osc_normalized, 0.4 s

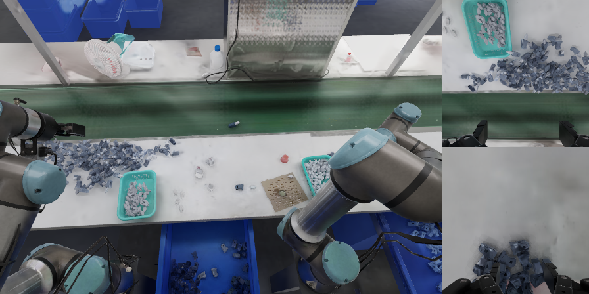R 421 -669 114, 0 1 -100, -100 0 0, 59. L 381 440 428, 48 -1 -88, 2 100 -1, 87. Camera -93 -2 1047, 54 -4 -84, -5 -100 1

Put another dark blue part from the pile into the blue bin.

[0.002, -0.046, -0.087, 0.000, 0.000, 0.000, -0.33, 0.000, 0.000, 0.000, 0.000, 0.000, 0.000, -1.00]
